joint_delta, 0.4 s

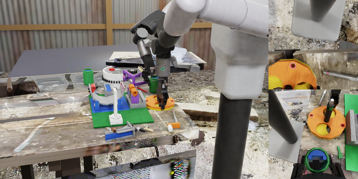R joints 100 70 -129 -97 43 -15 62, 308 -198 53, -21 66 -72, 96 29 -1, 51. L joints -105 14 126 -106 -11 4 -55, 302 6 18, 0 -2 -100, -18 98 -2, 8. Camera 489 1137 531, -6 -93 -36, -100 6 0

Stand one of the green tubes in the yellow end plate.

R500500500500500500500460 L496502497498497499497492
